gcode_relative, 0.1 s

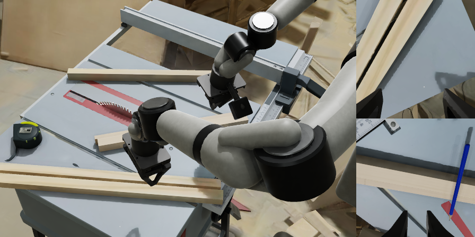R 371 67 125, 14 -5 -99, 43 90 1, 16. L 366 337 130, 0 0 -100, -91 41 0, 52. Camera -40 770 931, 41 -55 -73, -79 -61 1

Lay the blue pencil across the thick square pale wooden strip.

M2
